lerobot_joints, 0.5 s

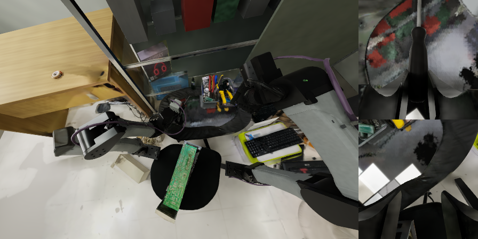R joints 33 86 94 -76 23 51, 279 -176 229, 50 -13 -86, -35 -93 -6, 51. L joints -40 87 18 42 -20 -10, 295 129 22, 85 -28 -43, -31 -95 0, 22. Camera 18 10 657, 32 16 -93, 20 -98 -10
{"right_j1.pos": 33.1, "right_j2.pos": 86.3, "right_j3.pos": 93.7, "right_j4.pos": -75.6, "right_j5.pos": 22.7, "right_j6.pos": 50.6, "right_grip.pos": 59, "left_j1.pos": -40.2, "left_j2.pos": 86.9, "left_j3.pos": 17.6, "left_j4.pos": 42.0, "left_j5.pos": -19.6, "left_j6.pos": -9.9, "left_grip.pos": 26}

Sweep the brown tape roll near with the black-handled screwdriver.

{"right_j1.pos": 33.1, "right_j2.pos": 86.3, "right_j3.pos": 93.7, "right_j4.pos": -75.6, "right_j5.pos": 22.7, "right_j6.pos": 50.6, "right_grip.pos": 60, "left_j1.pos": -40.5, "left_j2.pos": 88.2, "left_j3.pos": 15.6, "left_j4.pos": 45.8, "left_j5.pos": -19.4, "left_j6.pos": -8.6, "left_grip.pos": 0}
